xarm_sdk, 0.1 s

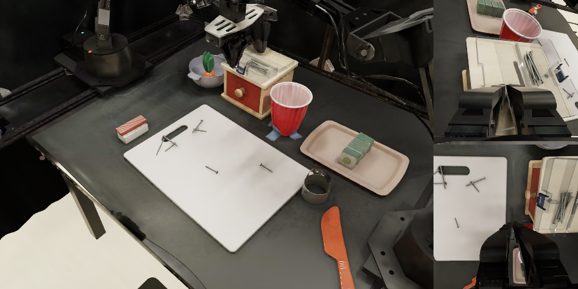R 76 59 176, 0 9 -100, 100 1 0, 2. L 242 98 124, -42 -70 -58, -90 25 35, 0. Camera -473 -381 619, 52 47 -71, 67 -75 0
right.set_servo_cartesian([75.9, 58.6, 176.3, 179.8, -4.9, 90.4])
right.set_gripper_position(27)
left.set_servo_cartesian([242.3, 97.8, 123.7, 148.7, -47.2, -81.7])
left.set_gripper_position(0)

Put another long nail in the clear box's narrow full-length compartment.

right.set_servo_cartesian([112.3, 58.3, 175.8, 180.2, -4.0, 88.9])
right.set_gripper_position(0)
left.set_servo_cartesian([238.6, 99.3, 116.8, 148.3, -46.3, -82.0])
